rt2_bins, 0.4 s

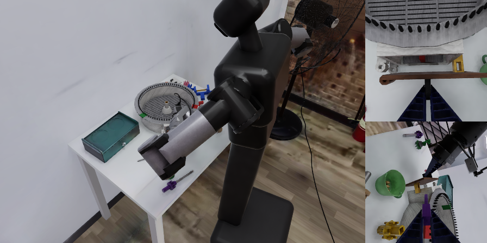R 175 -154 142, 32 89 -32, 42 18 89, 12. L 262 40 72, 41 -43 -81, -74 -67 -2, 8. Camera -151 858 1044, 31 -65 -70, -90 -44 1

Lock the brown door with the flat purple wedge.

0 128 128 128 128 128 128 255 131 125 126 117 124 128 255
